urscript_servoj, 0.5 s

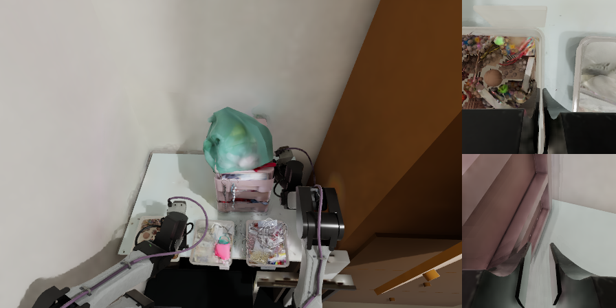R joints -1 123 62 46 -22 1, 553 -176 68, 91 36 -23, 34 -93 -12, 23. L joints -26 63 22 -6 -19 -19, 253 157 39, 71 1 -70, 1 -100 0, 3. Camera -92 -40 868, 67 3 -74, 4 -100 -1
servoj([-0.0171, 2.1383, 1.0887, 0.7993, -0.3833, 0.0224]) # right
rq_move(189) # right
servoj([-0.4486, 1.0966, 0.3795, -0.1134, -0.3261, -0.3351]) # left
rq_move(247) # left

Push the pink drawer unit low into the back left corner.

servoj([0.1055, 2.1330, 1.0640, 0.8075, -0.3982, 0.0882]) # right
rq_move(182) # right
servoj([-0.4494, 1.1053, 0.3835, -0.1284, -0.3138, -0.3289]) # left
rq_move(255) # left
